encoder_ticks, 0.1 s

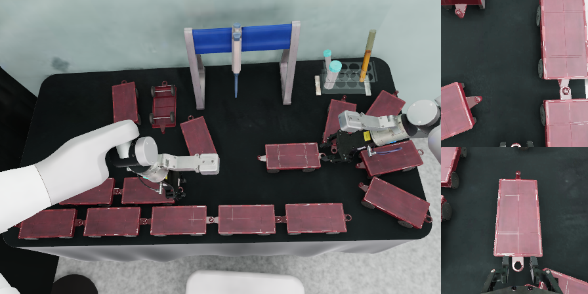R joints 72 42 -101 -43 50 -21 70, 488 -220 62, -4 71 -70, 100 6 1, 31. L joints -92 53 116 -102 -37 37 -43, 374 181 63, 1 -23 -97, -100 -5 0, 31. Camera 142 2 886, 39 8 -92, 5 -100 -7
2862,2526,897,1557,2614,1812,2847,31,1005,2650,3369,890,1631,2468,1558,31

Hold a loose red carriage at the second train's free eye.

2839,2503,896,1596,2617,1792,2846,31,1015,2648,3371,898,1633,2461,1563,32
